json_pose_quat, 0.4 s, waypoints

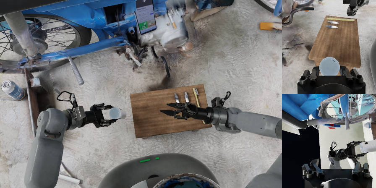R 371 -80 341, 24 94 26, -6 28 -96, 77. L 401 120 238, 15 -73 -67, -98 -20 0, 49. Camera 116 55 1483, 27 -4 -96, -14 -99 0
{"right": {"position": [0.371, -0.080, 0.341], "rotation": [0.793, -0.597, 0.113, -0.047], "gripper": 0.077}, "left": {"position": [0.401, 0.120, 0.238], "rotation": [0.257, 0.708, -0.577, 0.315], "gripper": 0.049}}

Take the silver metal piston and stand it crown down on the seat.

{"right": {"position": [0.371, -0.080, 0.342], "gripper": 0.078}, "left": {"position": [0.391, 0.071, 0.321], "rotation": [0.390, 0.608, -0.493, 0.485], "gripper": 0.006}}
